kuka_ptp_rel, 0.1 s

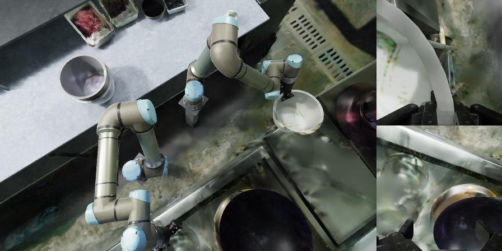R joints 45 -126 111 -96 -70 -40, 379 -365 412, 48 2 -88, 1 100 3, 88. L joints 121 -75 111 -141 -112 -33, 487 637 134, 39 -19 -90, -79 43 -43, 18. Camera 225 -61 1348, -11 14 -98, 80 60 0

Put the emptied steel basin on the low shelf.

L: PTP_REL {A1 1.53, A2 -1.81, A3 3.13, A4 -1.54, A5 -0.86, A6 0.22}
L: GRIP(0.0)
